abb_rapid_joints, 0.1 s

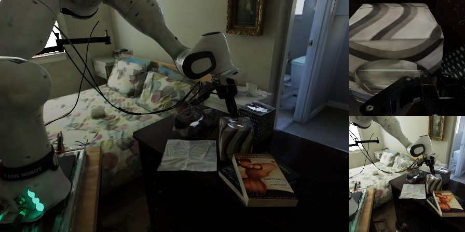R joints 53 43 -40 -110 32 155 18, 668 140 115, 28 -10 -96, 36 93 0, 9. Camera 267 -551 525, 20 88 -44, 97 -25 -6
MoveAbsJ [53.1,42.6,-40.2,-109.7,31.9,154.6,18.1], vmax, fine, tool0;
g_MoveTo 9.4;

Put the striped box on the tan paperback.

MoveAbsJ [54.3,41.1,-41.8,-110.5,30.9,153.5,18.6], vmax, fine, tool0;
g_MoveTo 0.0;
